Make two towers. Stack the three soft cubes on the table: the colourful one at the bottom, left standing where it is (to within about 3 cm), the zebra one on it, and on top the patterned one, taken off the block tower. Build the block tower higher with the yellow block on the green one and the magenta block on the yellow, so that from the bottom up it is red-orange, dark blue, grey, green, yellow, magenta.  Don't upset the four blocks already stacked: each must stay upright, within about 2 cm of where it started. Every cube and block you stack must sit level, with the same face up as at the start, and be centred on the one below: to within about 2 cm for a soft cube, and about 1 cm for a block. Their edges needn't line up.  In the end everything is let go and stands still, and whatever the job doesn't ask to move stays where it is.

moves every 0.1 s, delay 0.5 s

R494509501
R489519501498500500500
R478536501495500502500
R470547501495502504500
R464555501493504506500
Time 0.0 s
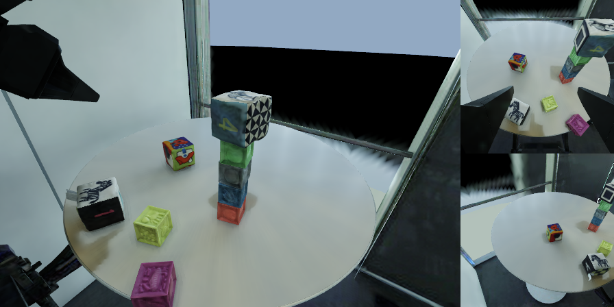C530 R442518326544563563582500443086

R463557500492505507500
R462556501492506507500
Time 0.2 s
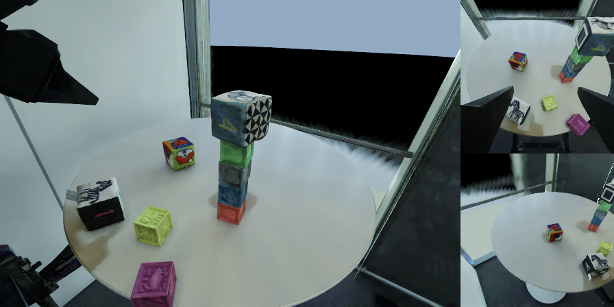C530 R441521326544564563582500443086

R463557501492506507500
R465558502492506507500
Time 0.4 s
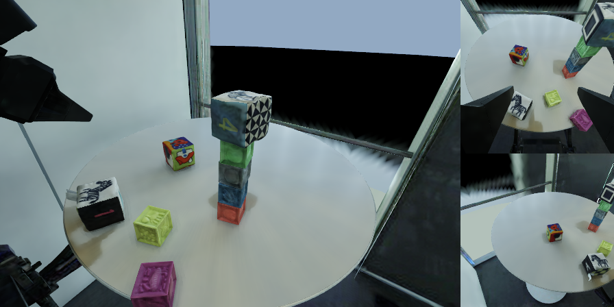C530 R434531326543568560582499443086

R467560504492505507500
R472556506494504506500
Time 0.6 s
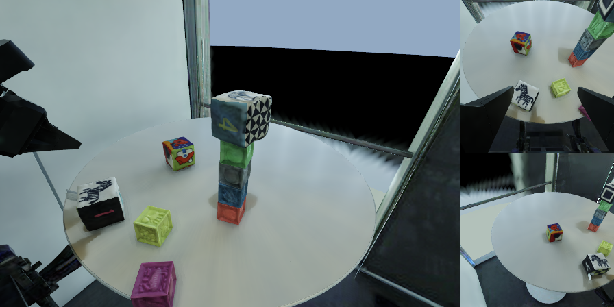C530 R426542326542572555580499440086

R478550508496503504500
R487537507497502503500
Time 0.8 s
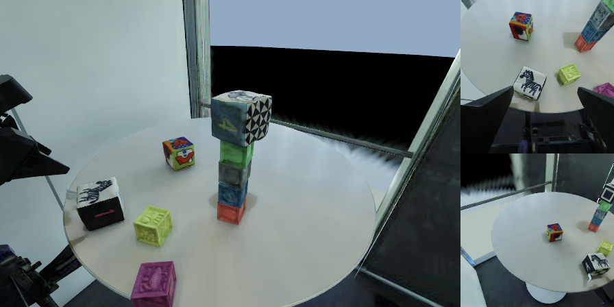C530 R419553327541577548577499436086

R493525506
R498512503
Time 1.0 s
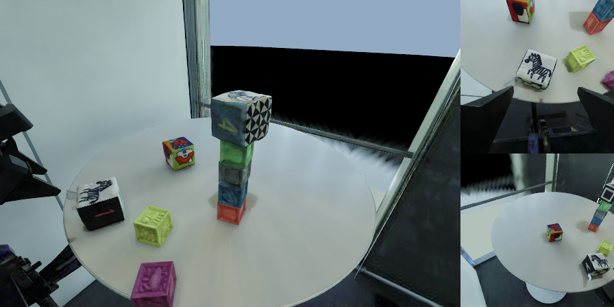C530 R412565327539582542575499434086

R499504501
hold
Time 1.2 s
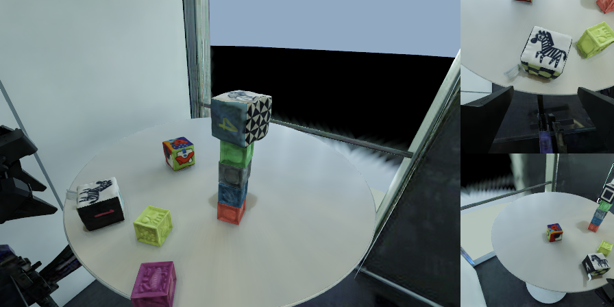C530 R409573328538584540574499432086

hold
hold
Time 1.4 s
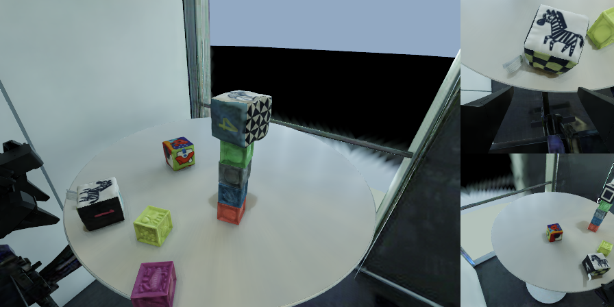C530 R406581329537585537572499431086

hold
R507504504500503500500
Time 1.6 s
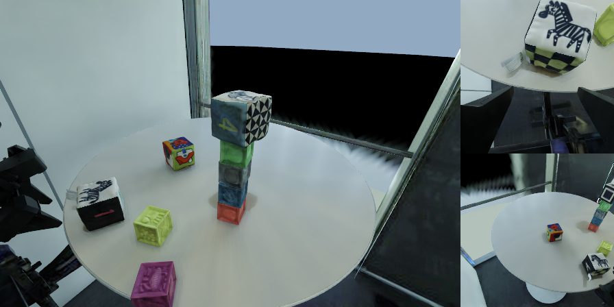C530 R406582330537585538573499431086

R514507508501505500500
R516507510502504499500
R515507509503502497500
R512506509503501497500
R510505508503500497500
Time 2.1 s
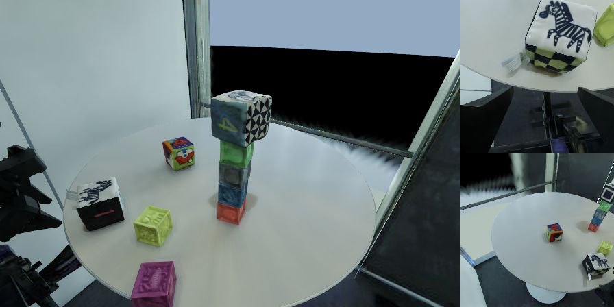C530 R407582330537585537572498431086

R509505509502500497500
R509505509502500497500
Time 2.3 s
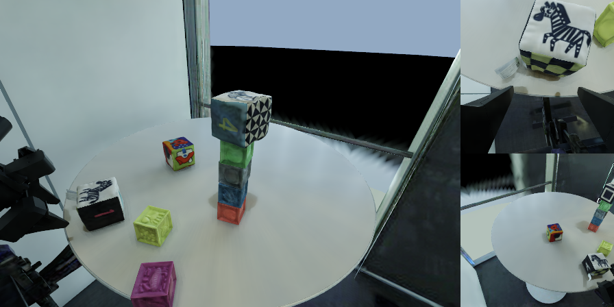C530 R410584332539584537569499428086

R509504508503500498500
R510504507503500498500
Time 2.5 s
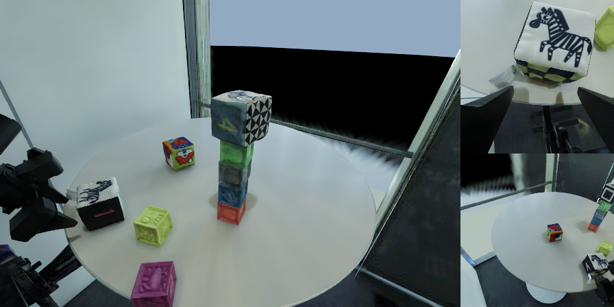C530 R413585334541583538569499427086

R510505506502500497500
R509505506502500497500
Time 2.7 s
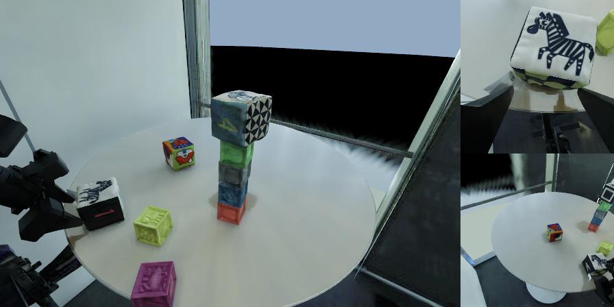C530 R414586335543581540569499428086

R506503503
R502501501
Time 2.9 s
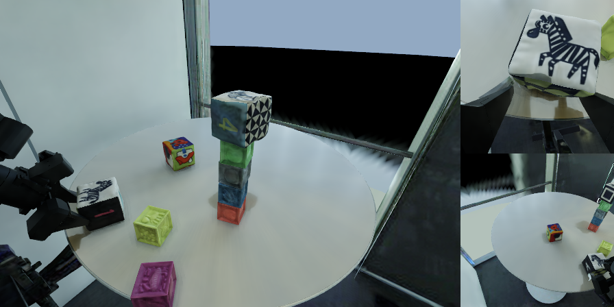C530 R416587337544580541569499427086

hold
hold
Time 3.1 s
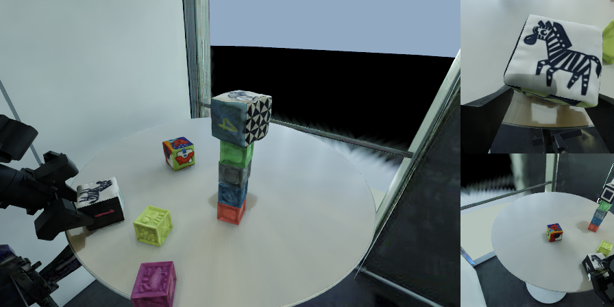C530 R418588338545578542569499427086

hold
R500500500500500500473
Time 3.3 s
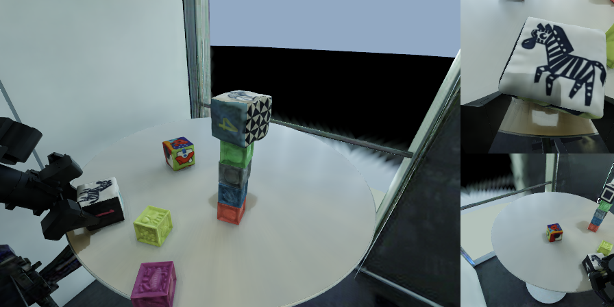C530 R419589339547577543569499427086

R500500500500500500473
R500500500500500500486
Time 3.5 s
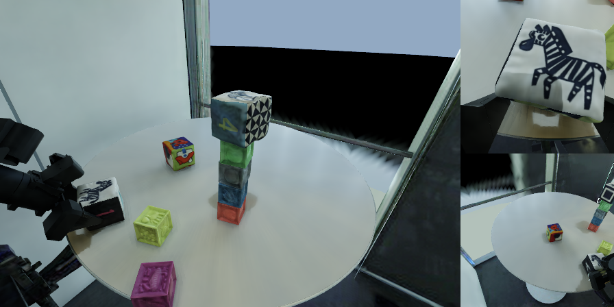C530 R420589339547577543569499427086

R500499500500500500505
R500489501500499500495
R501478502
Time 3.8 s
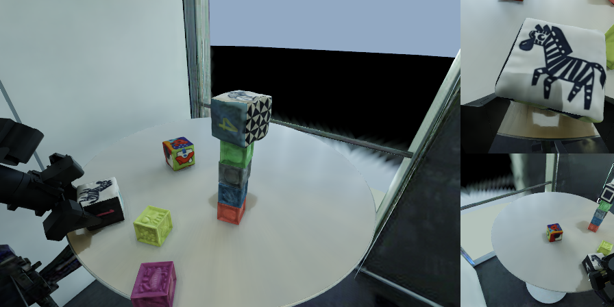C530 R420589339547577543569499427073

R510463517501496500500
R518454531501494500500
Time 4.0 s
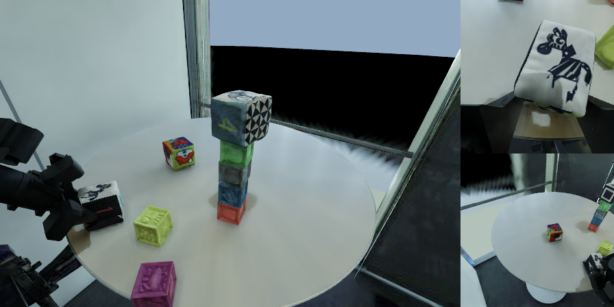C530 R420589339547577543569499427059

R527455546501491500500
R530462552500490500500
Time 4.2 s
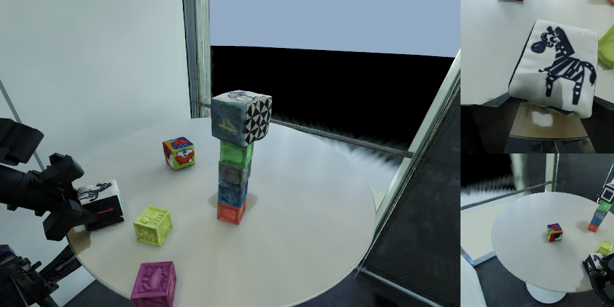C530 R420588339547577543569499427062

R534470557500489499500
R533475559500488499500
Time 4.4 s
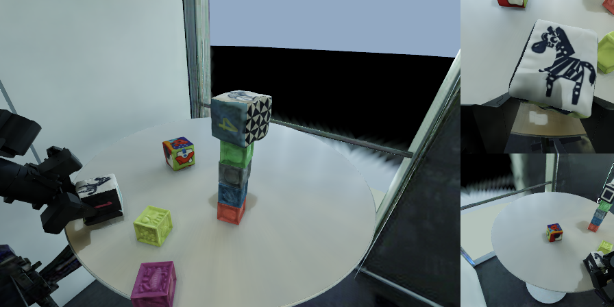C530 R420583340546577544570499428061

R535483561500488499500
R535487562500488499500
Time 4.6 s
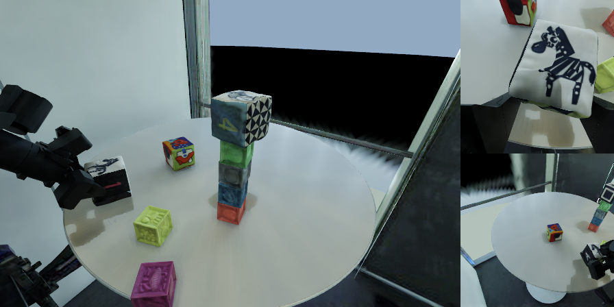C530 R425574348544577546573500432061

R533495558500490500500
R530500553500492500500
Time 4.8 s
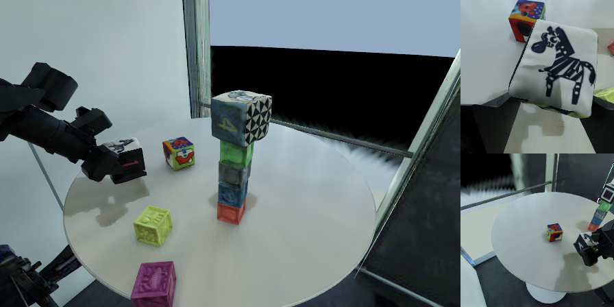C530 R431568359540577549578500437061

R521505538500495500500
R513507525500497500500
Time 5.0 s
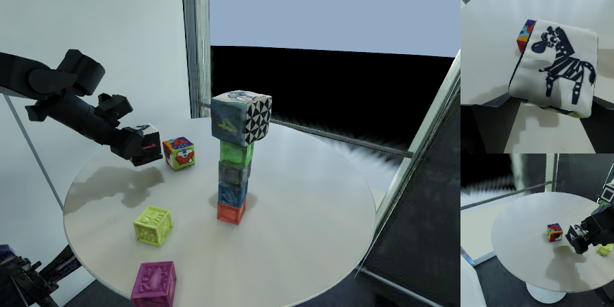C530 R440563374535577553584499445061

R506505511
R502501504
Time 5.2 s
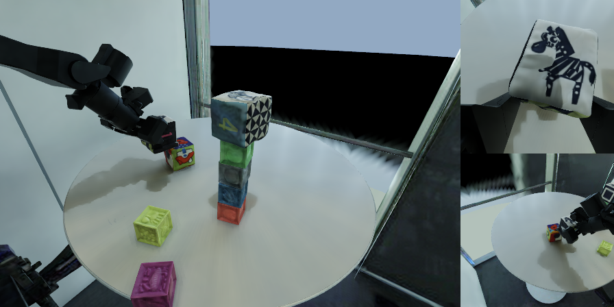C530 R447563386531577555588499452061

hold
hold
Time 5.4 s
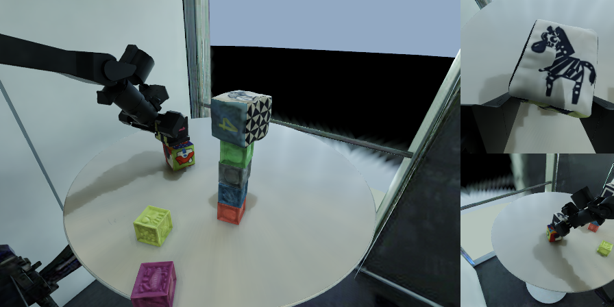C530 R451564393529578556589500454061

hold
hold
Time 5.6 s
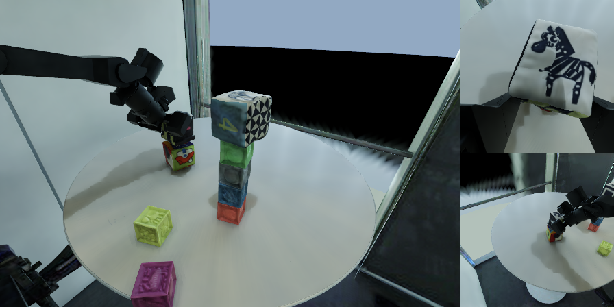C530 R453566397528578556590500456061

R497504502
R494508505
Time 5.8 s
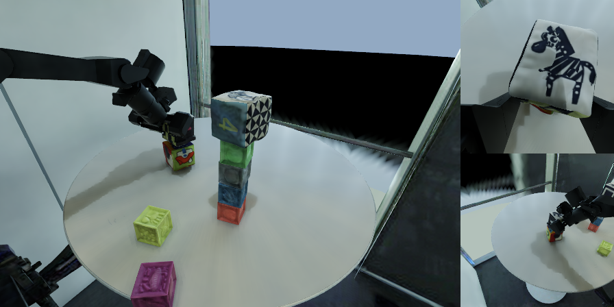C530 R453566397528578556590500456061

R495511504
R498510502
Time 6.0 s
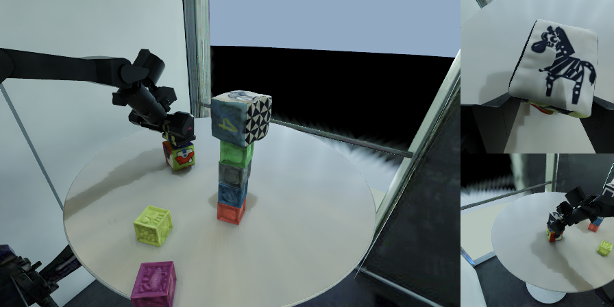C530 R454566397528578556590500456061

R500508500
R500508499
R499507499
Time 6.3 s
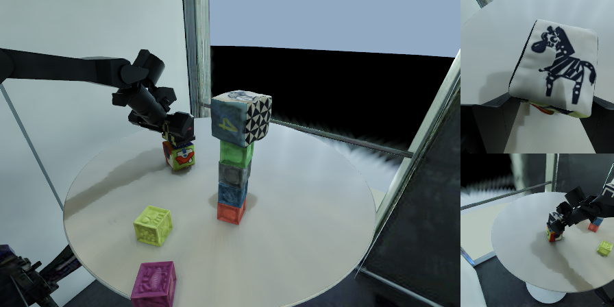C530 R452567398528578556590500456061

R499505499
R500504499
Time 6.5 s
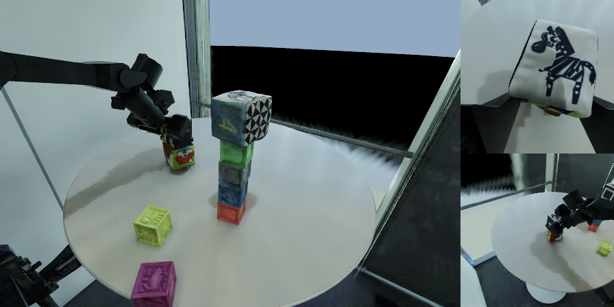C530 R452569399528578557590500456061

R500504499
R500504499
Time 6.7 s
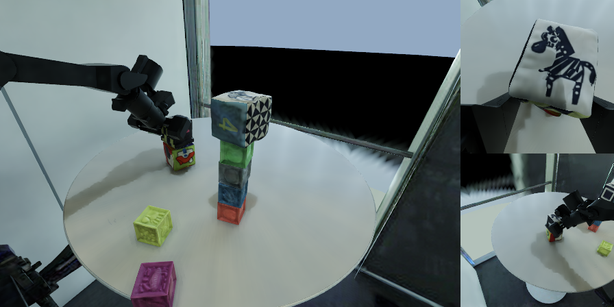C530 R452569399528577557590500456061

R500503500
R499502500
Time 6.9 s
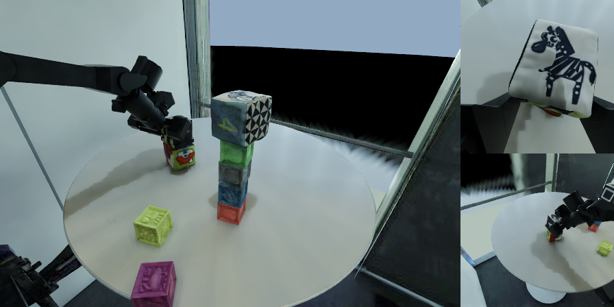C530 R452569399528577557590500456061

R499502500
R500503499
R500502499499499500525
R500502499499499500525
R500502500499500500512
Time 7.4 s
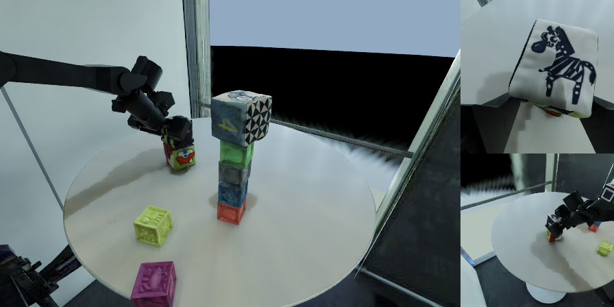C530 R452570399528577557590500456061

hold
R501495501
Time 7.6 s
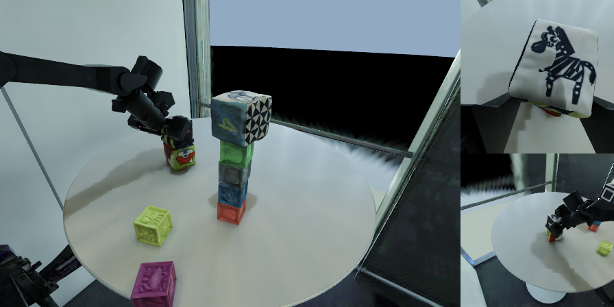C530 R452570399528577557590500456061

R500498500
hold
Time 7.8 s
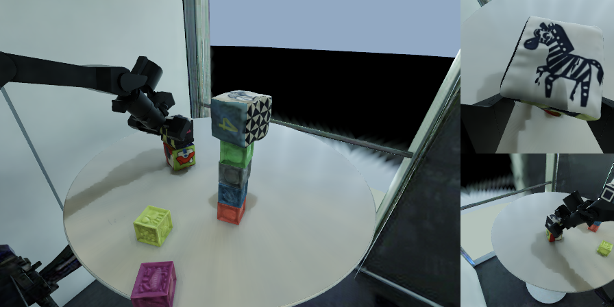C530 R452571399528578556590499456081

hold
hold
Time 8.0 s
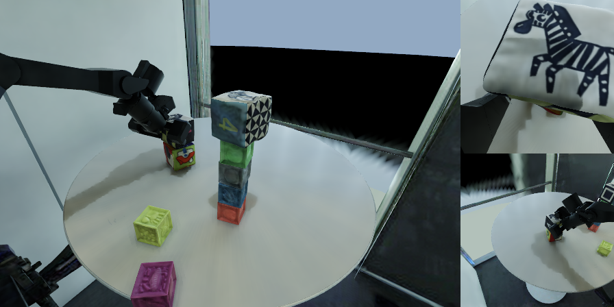C530 R452572399528578555590499456086

hold
R496494492
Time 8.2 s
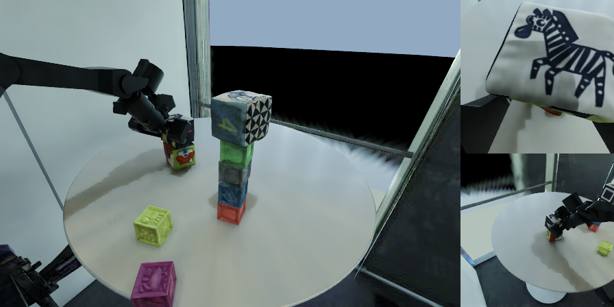C530 R452571399528578556590499456086

R491489484
R487482469501499500500
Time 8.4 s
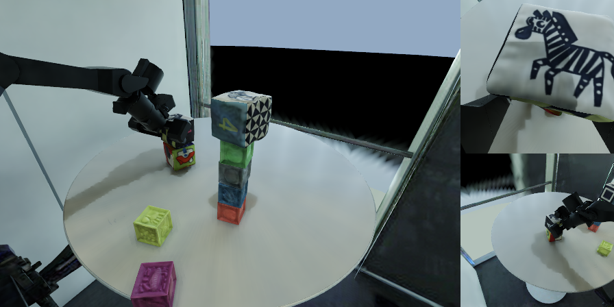C530 R452571399528578556590499456086

R485475459502499499500
R495470450504500498500
R506466446506501497500
R517466445507502496500
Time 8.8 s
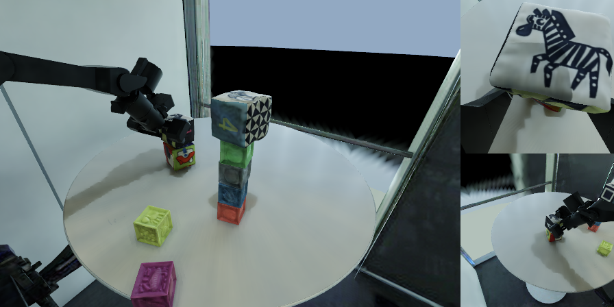C530 R451570396528578555590499456086

R523467446507502496500
R529467448508503496500
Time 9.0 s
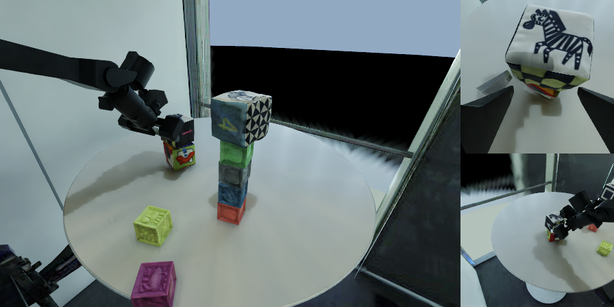C530 R447564388528578557590500456086

R532469450508504495500
R536470452508506495500
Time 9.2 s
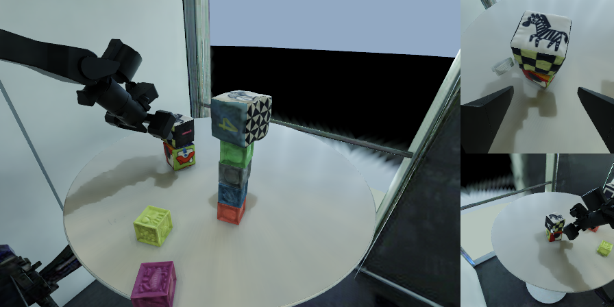C530 R448557377530575560590500456086

R538470454508506495500
R542470456507507495500
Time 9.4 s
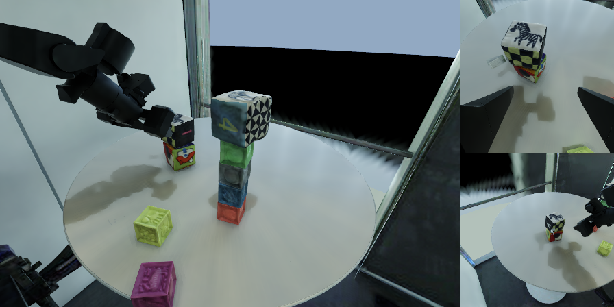C530 R451551369532571562589499455086

R544471457507507495500
R541474463505507496500
